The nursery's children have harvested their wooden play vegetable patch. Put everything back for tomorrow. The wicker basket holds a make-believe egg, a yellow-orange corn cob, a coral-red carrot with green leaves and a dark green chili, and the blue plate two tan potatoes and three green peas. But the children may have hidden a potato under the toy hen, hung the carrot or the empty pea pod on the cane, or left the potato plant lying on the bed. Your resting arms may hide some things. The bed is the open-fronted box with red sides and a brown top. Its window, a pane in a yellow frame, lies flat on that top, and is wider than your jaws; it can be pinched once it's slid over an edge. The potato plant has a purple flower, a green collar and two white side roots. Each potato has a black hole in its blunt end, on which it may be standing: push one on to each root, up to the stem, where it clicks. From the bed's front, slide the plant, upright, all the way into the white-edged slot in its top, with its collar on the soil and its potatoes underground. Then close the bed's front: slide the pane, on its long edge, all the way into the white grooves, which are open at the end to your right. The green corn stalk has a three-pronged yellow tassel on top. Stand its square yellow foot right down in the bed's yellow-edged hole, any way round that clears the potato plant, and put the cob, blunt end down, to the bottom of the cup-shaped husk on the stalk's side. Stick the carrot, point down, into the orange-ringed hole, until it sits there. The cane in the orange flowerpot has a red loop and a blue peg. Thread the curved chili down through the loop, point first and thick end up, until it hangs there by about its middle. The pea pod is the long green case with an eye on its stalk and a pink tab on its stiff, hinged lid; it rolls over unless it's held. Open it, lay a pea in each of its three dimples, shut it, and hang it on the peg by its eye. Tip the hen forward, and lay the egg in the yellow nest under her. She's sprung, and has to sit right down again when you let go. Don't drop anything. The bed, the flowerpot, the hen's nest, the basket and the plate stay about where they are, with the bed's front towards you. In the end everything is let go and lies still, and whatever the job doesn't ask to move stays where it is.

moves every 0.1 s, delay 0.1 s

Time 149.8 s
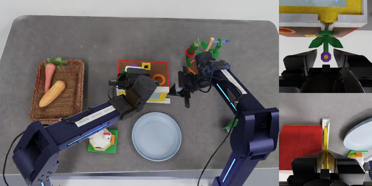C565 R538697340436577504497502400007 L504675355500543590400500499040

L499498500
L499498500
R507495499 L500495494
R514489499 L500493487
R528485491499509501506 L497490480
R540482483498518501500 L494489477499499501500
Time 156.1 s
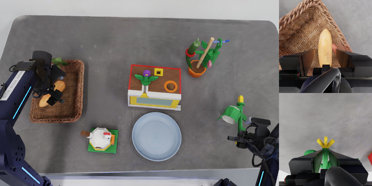C565 R603695301504586550401498511014 L418700338478597514420474554051

R473456546497472477490
R473456546497471476490
R472457545497469475490
R471457544497468474490
R468458543498466472490
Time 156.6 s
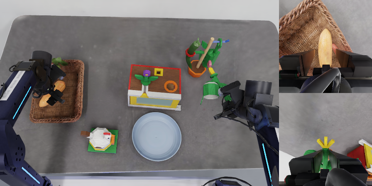C565 R588675324511586549413533462014 L418700338478597514420474554051

R467458543498464470490
R466460541499462468490
R465461540499461467490
R464463537500461466490
R463466535500461465490
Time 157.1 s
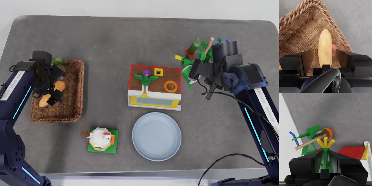C565 R569655347520579558481561423014 L418700338478597514420474554051

R463470530501461463490
R462473528502462463490
R461477524504463462490
R460480521506463462490
R460485516507464462490
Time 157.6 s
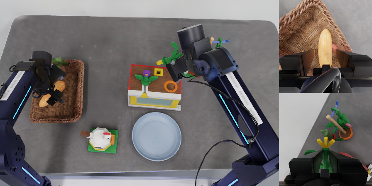C565 R552646358521566572555553435014 L418700338478597514420474554051

R460488512508466462490
R460493506510468462490
R460495501512470463490
R469495499511478472490
R478495499509484479490
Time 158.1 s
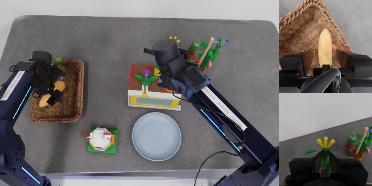C565 R531646360509546588599508486014 L418700338478597514420474554051

R491493500506493489490
R497493501504498496490
R501494501
R501495500
R501496500
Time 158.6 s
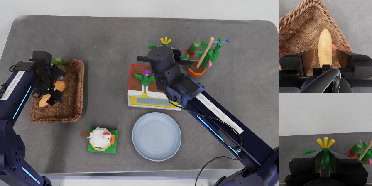C565 R529645360506542591600500493014 L418700338478597514420474554051

R501496500
R500496500
R500498500
hold
hold
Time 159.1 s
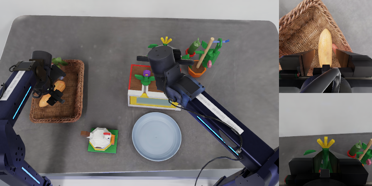C565 R529645360507541591600500492014 L418700338478597514420474554051

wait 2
R500502499501498499490
R500505498501497498490
R499506499501497498490
R499507500
R499508500
R499508501
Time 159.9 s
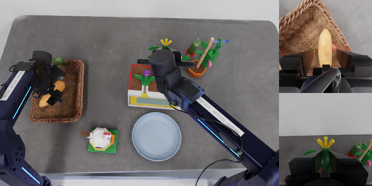C565 R529646359506539592600498495014 L418700338478597514420474554051

R498508501
R499509501
R499509500
R499509500
R500510501
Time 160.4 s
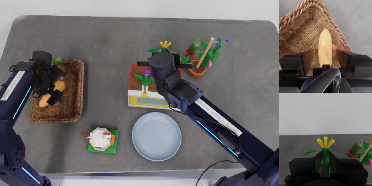C565 R529649359505538592600498495014 L418700338478597514420474554051

R499511501
R500512501
R500511500
R501510500
R501510501
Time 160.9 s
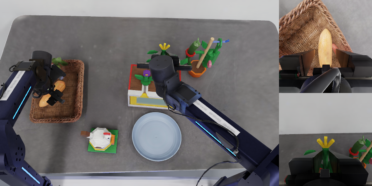C565 R529652359505538592600498495014 L418700338478597514420474554051

R500510501
R500510501
R501508501
R501504500
R501503500
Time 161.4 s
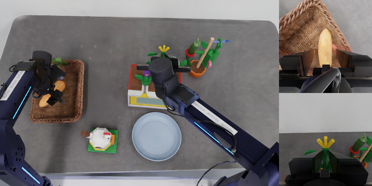C565 R529655360505538592600498495014 L418700338478597514420474554051

R501503500
R501503500
R501503500
R501503500
R501502500
R500502500
R500502500
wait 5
R500501500499500499514
R500501500499500499512
R500498492500500500509
R498490484
R501488475499501504500
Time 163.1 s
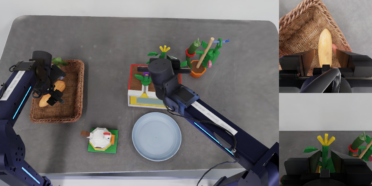C565 R529656358506540592600496495024 L418700338478597514420474554051

R507490471497503506500
R528504471488510515495
R544515474480517524495
R550525476474521531492
R546530476473521534495
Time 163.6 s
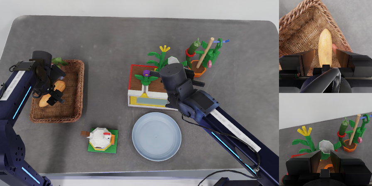C565 R542656346510556582597513479019 L418700338478597514420474554051

R537534476473521535492
R529533478473521536494
R520534481473522536495
R513536483473522536500
R505538485473521536500
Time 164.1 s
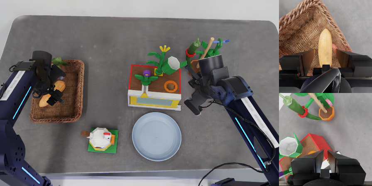C565 R561672337497587549566538435008 L418700338478597514420474554051

R499538487473521536500
R490540489473522536493
R485541491473522536493
R478540494475522535500
R474538498476521533500
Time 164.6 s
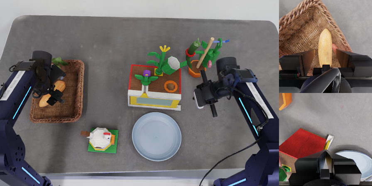C565 R561693332461591515517524404000 L418700338478597514420474554051

R476528501482517527500
R480518502487513521500
R486505503494507512500
R491499502498503507500
R494495501500501504500
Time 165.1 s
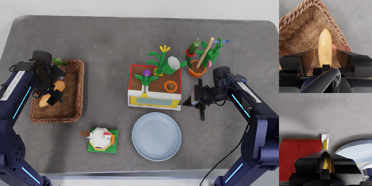C565 R554705332439579507492502400000 L418700338478597514420474554051

R495496500500500504500
R495496500500500503500
R495496500500500503500
R496497500
R497497500
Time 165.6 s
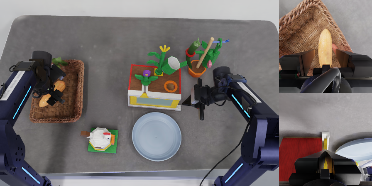C565 R553705332437577507492502400000 L418700338478597514420474554051

R499498500
hold
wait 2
R496500500
R492500501
R490500501
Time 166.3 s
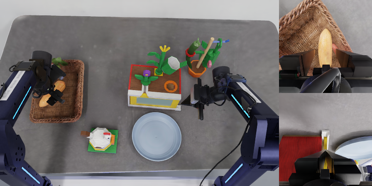C565 R552704332436577507492502400000 L418700338478597514420474554051

R491501501
R493501501
R494501501
R492501504500499500500
R488501507
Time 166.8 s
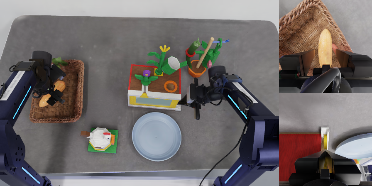C565 R549704332437577507491501400000 L418700338478597514420474554051

R485500509501497501500
R485499509501497502500
R485499509501497502500
R485499509501497502500
R489499508
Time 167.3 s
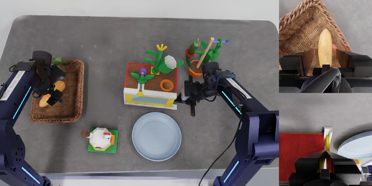C565 R545704335437578504495501400000 L418700338478597514420474554051

R490499507
R490499507
R488499508501498502500
R488499509501498502500
R489499508
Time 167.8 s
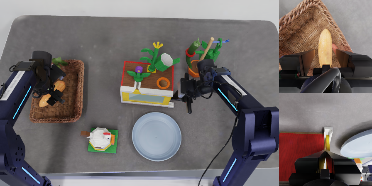C565 R541704337437578503496501400000 L418700338478597514420474554051

R490499507502498502500
R491499506
R493499505
R494499504
R495499503
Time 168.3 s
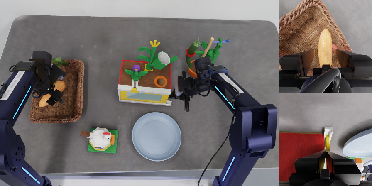C565 R540704339437578502498501400000 L418700338478597514420474554051

R495499503
R495499503
R495499503
R496499503
R497499502
R498499501
hold
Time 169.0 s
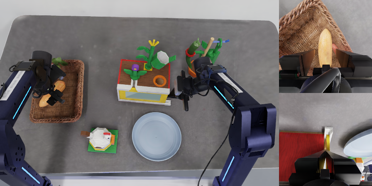C565 R538704340436577503498502400000 L418700338478597514420474554051

hold
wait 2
L498509502
L496516503
L495517503
L496514503
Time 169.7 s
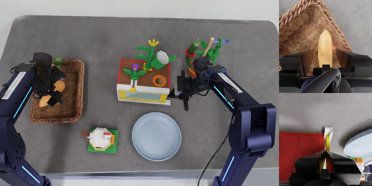C565 R538704340436577503498502400000 L417703338478597514420474554051

L498512503
L498511503
L498509502
L499507502
L499508502
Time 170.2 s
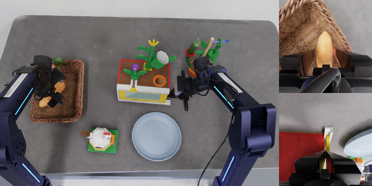C565 R538704340436577503498502400000 L416708339478596514420474554051

L499509501
L499508501
L500504501500501500460
L500502501500501500460
L500502500500500500460
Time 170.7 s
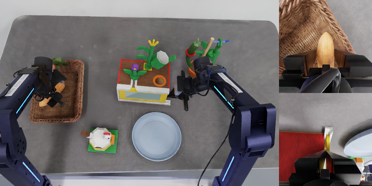C565 R538704340436577503498502400000 L416711340478596515420474554040

L500502500500500500461
L500501500500500500462
L500501500500500500462
hold
hold
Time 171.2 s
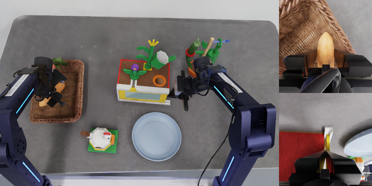C565 R538704340436576503498502400000 L416711340478596515420473554039

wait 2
R508496500 L500491499
R514491500 L500482499
R528485495500503497500 L502468496501499500490
R540484489500506493500 L505458494503497500490
R551482478500513488500 L517454481506492499490
R556483470500517485500 L526454469510487498490
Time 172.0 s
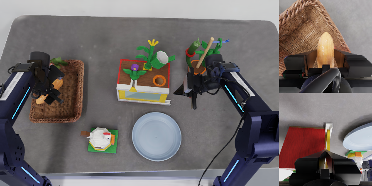C565 R546695339434575508493505400000 L417699338478596517419472552039

R559481468500520484500 L534453464513483497490
R560482468499522484500 L536454465515480496490
R561482467499522484500 L539455470518477493490
R560481466499522484500 L541456474520474491490
R560481465499522484500 L546458482522471487490
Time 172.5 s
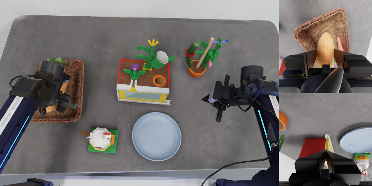C565 R570681326452582531465515407000 L436678324479592534407470524039

R559481464498523484500 L549459488525469484490
R559481463498523485500 L552462496526467479490
R559480463498522485500 L552463502528466475490
R556480464498521486500 L553465508528467470490
R554480464498520486500 L554466512527468467490
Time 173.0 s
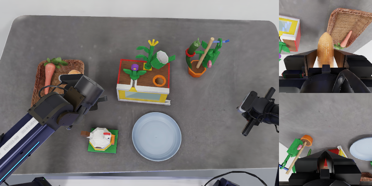C565 R594667313480586548440528425000 L463661320487580558403501476038

R543487470496516489500 L554466515526470463490
R532492476496512491500 L554467515524472461490
R519500483495507494500 L553467515522474458490
R511504488495504495500 L553467515520476456490
R508506490495503496500 L552468516518479454490
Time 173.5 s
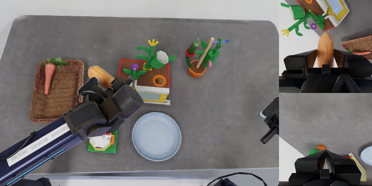C565 R607660306496585552431536437000 L491649325501561579439563452038

R508505490495503496500 L551470517516481453490
R508505491495503496500 L551473520513484452490
R508506491495503496500 L551475523511486450490
R506505493496503497500 L549481530509488449490
R503503495497502498500 L548485535507490449490
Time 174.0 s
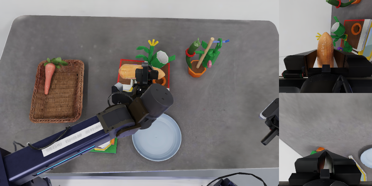C565 R608661304499587550431536437000 L517640334517538591511591459038

R502501498 L545493543505493451490
L543499548503495452490
L536506551502497458490
L530509550501499463490
L521505538501500472490
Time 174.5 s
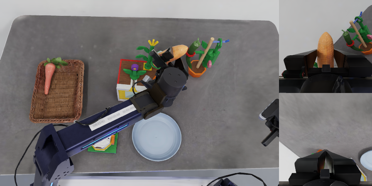C565 R609662303501588548431535437000 L539645358529517594574558466038

L515502527501500480490
L507496513501500488490
L503495504501500494490
L501494501
L500494500
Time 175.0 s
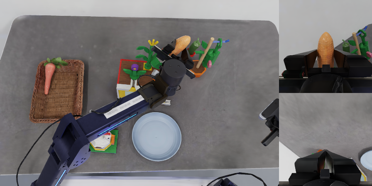C565 R609662303501588548431535437000 L542647365532512594583544466038

L500495500
L500496500
L500496501
L500498501
hold
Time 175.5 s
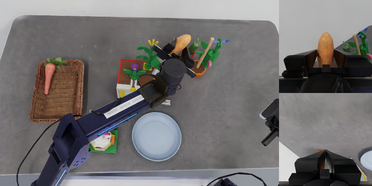C565 R609662303501588548431535437000 L543646365532511594583544467038

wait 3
L498503500499500501490
L496505500499500502490
L495506499499500503490
L495505500
L495503500
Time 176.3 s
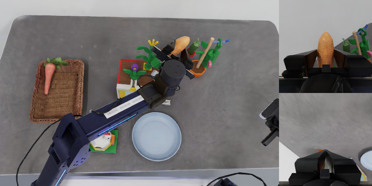C565 R609662303501588548431535437000 L542648365531513594583545466038

L495503500
L496502500
L496501500
L496501500
L496503500
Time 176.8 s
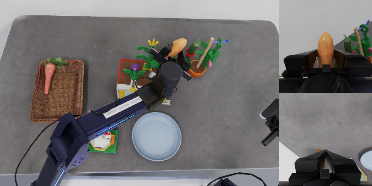C565 R609662303501588548431535437000 L540651365530513594583546467038

L496505500
L497503500
L498502499
L498503499
L498503499
